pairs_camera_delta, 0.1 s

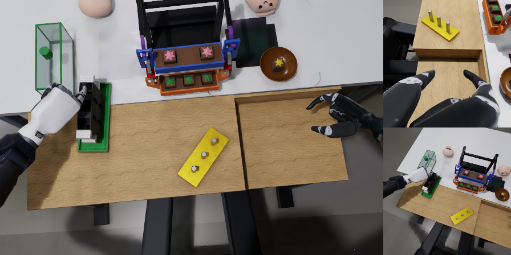R 285 -21 872, -74 26 63, -12 -96 25, 42, tips -4 91 169, -5 150 186, -15 93 120, -33 96 122, -55 97 120. L -304 -86 920, -20 -56 81, 89 -44 -8, 60, tips -2 100 161, -2 182 165, 8 104 106, 27 105 107, 46 109 109. Camera 1014, 0 -23 -97

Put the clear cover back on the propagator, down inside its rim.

R: position x=+0 y=+0 z=+0 rotation rx=+0.1 ry=-0.1 rz=+0.1 grip=+4 thumb thumb_x=+0 thumb_y=+0 thumb_z=+0 index index_x=+0 index_y=+0 index_z=+0 middle middle_x=+0 middle_y=+0 middle_z=+0 | L: position x=-10 y=-27 z=-11 rotation rx=-2.3 ry=-0.3 rz=-8.2 grip=+5 thumb thumb_x=+0 thumb_y=+0 thumb_z=+0 index index_x=+0 index_y=+0 index_z=+0
